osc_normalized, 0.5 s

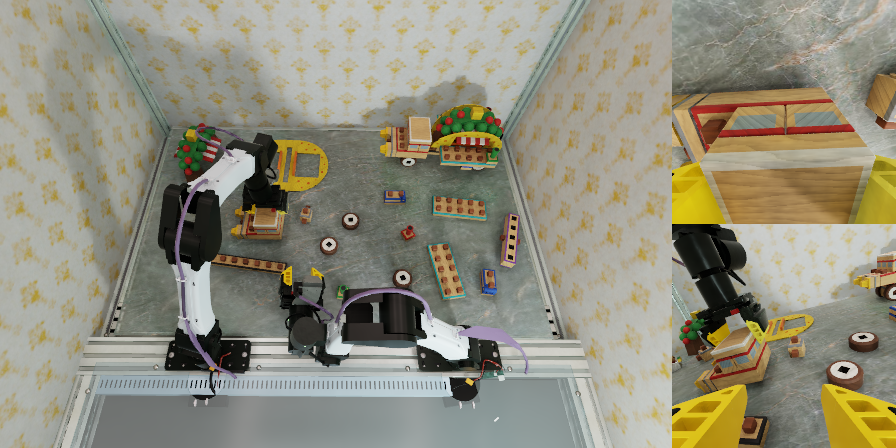R 180 80 103, 100 3 1, 4 -97 -25, 50. L 382 184 63, -1 -8 -100, -5 -100 8, 63. Camera -165 3 954, 49 -1 -87, 0 -100 1

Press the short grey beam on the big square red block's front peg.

[0.000, 0.000, 0.000, 0.000, 0.000, 0.000, -0.07, -0.009, -0.018, 0.004, 0.009, 0.000, -0.015, 0.52]
